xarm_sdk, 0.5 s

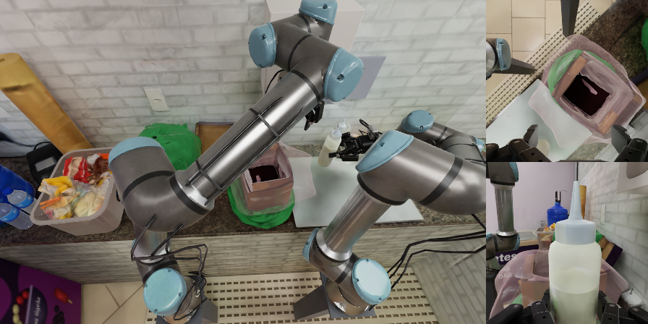R 474 -303 282, 8 96 -27, 100 -8 -1, 56. L 404 -104 503, 2 -1 -100, 69 72 1, 88. Camera -116 73 967, 62 -2 -78, -4 -100 -1
right.set_servo_cartesian([473.7, -303.3, 281.7, -178.8, -74.4, 84.2])
right.set_gripper_position(544)
left.set_servo_cartesian([404.3, -104.0, 502.6, 179.7, 1.0, 136.3])
left.set_gripper_position(850)

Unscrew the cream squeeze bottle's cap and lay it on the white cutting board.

right.set_servo_cartesian([404.8, -191.3, 321.6, -178.6, -74.4, 84.0])
right.set_gripper_position(438)
left.set_servo_cartesian([403.2, -193.8, 489.1, 180.0, -0.1, 134.8])
